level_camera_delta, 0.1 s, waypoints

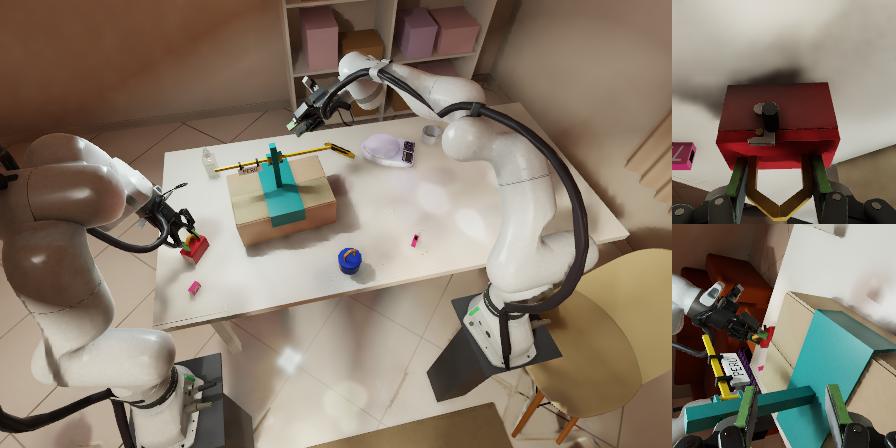R -141 813 981, -80 50 -34, 34 83 44, 50. L -481 1013 659, 46 87 -18, 36 0 93, 45. Camera 1084, 0 81 59, 100 0 0

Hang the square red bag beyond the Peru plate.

R501500500499501500500 L510430520500485502460
